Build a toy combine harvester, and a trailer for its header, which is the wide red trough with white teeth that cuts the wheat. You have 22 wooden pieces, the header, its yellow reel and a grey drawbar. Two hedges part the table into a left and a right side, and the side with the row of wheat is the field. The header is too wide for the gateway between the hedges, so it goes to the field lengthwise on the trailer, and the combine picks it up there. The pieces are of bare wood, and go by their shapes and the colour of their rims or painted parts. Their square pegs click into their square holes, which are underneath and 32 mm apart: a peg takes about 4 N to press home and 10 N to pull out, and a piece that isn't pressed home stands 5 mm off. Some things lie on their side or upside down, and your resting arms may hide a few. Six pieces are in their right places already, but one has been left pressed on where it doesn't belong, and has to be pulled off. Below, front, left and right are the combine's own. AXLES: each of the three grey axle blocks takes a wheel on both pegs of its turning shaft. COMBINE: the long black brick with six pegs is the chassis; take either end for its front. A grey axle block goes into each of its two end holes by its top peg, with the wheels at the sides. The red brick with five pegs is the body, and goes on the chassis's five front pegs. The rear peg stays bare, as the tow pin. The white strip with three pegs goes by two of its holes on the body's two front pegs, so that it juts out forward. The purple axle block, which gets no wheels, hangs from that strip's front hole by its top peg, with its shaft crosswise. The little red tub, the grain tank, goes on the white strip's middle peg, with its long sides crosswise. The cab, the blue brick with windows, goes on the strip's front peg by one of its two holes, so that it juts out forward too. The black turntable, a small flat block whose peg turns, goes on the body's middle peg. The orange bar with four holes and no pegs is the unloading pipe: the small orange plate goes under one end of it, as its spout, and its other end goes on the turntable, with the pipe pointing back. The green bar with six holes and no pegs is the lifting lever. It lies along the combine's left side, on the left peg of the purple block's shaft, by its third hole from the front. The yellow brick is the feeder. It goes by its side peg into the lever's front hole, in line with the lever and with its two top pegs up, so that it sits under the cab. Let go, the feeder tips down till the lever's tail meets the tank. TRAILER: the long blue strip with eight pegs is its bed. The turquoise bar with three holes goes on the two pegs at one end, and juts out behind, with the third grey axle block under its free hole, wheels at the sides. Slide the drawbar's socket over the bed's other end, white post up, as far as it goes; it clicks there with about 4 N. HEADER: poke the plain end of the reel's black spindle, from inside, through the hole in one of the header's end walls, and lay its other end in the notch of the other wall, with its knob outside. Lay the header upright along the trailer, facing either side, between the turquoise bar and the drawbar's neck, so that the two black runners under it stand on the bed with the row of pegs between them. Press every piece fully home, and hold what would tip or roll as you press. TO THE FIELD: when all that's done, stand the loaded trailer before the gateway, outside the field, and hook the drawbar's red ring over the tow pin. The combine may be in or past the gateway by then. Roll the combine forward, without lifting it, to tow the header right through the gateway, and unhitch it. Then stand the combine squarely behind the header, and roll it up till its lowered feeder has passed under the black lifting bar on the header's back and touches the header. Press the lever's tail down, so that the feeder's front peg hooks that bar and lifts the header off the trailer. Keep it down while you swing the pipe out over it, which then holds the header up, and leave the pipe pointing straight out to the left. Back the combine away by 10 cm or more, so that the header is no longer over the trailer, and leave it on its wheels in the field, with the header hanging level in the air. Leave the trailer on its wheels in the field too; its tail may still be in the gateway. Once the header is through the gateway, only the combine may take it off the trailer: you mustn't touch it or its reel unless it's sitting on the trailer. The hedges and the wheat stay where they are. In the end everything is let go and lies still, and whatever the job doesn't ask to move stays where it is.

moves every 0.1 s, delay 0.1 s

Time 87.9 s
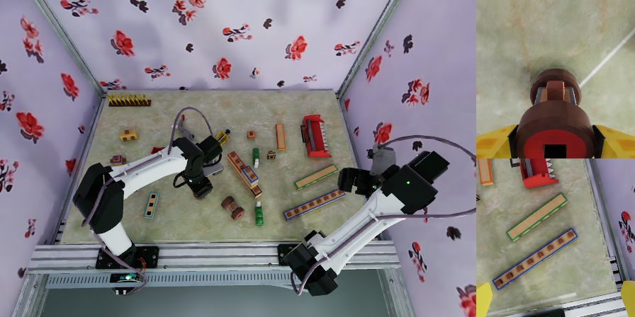C561 R589660324509585551598500483094 L467709338500600500564501424051

hold
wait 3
L501501500500494500490
L501501500500488500490
L500501500500481500490
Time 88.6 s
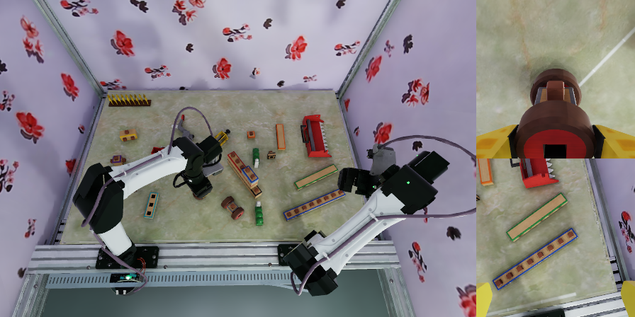C561 R589660324509585551598500483094 L467709338499600500566501425051

L500502499500475500490
L500502499500472500490
L500502499500470500490
L501502499500469500490
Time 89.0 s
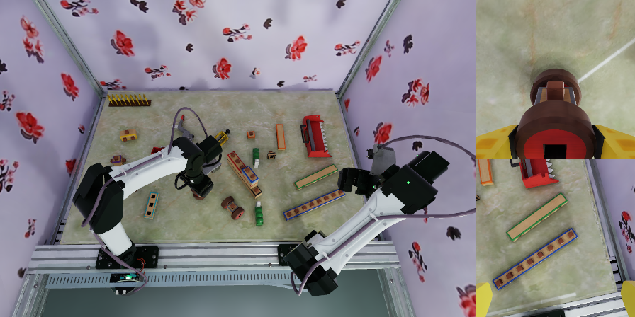C561 R589660324509585551598500483094 L467709338499600500579501439051

L501502499500468500490
L501502499499468500490
L501502499499468500490
L501502499499469500490
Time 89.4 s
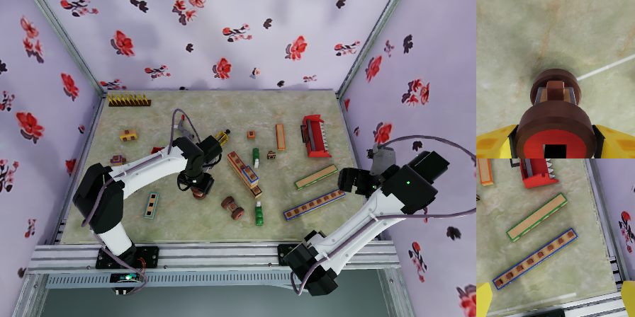C561 R589660324509585551598500483094 L467709338499600500593501463051

L501502499499469500490
L501503499499468500490
L501503499499468500490
L502503500499468500490
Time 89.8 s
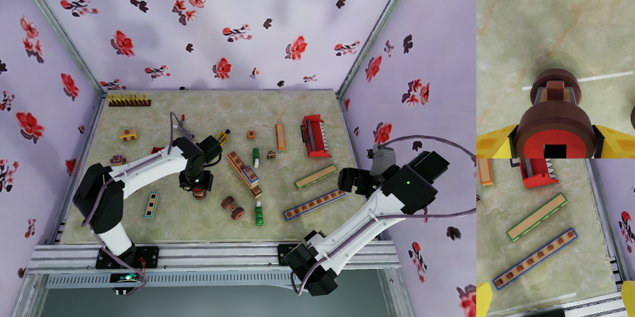C561 R589660324509585551598500483094 L468709338499600500599501490051

L502503500499468500490
L502503500499468500490
L501503499499468500490
L501504499499468500490
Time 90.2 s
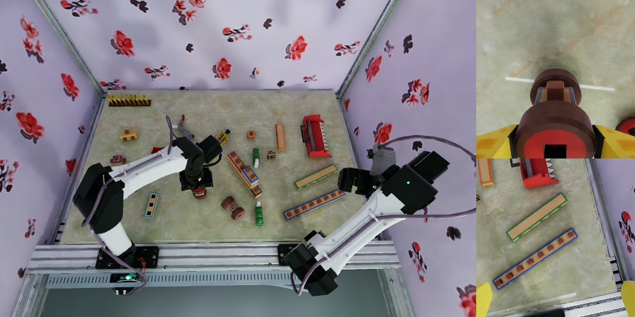C561 R589660324509585551598500483094 L468709338499600500598501518051

L501504499499468500490
L501504499499468500490
L501504499499468500490
L501505499499473500490
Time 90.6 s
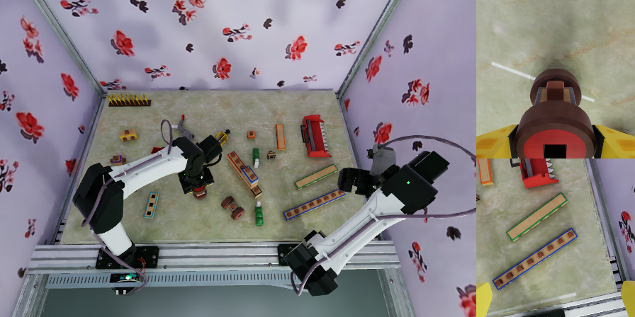C561 R589660324509585551598500483094 L468709338499600499588501548051

L501507500499477500490
L501509500499484500490
L501511500499489499490
L501511499499493499490
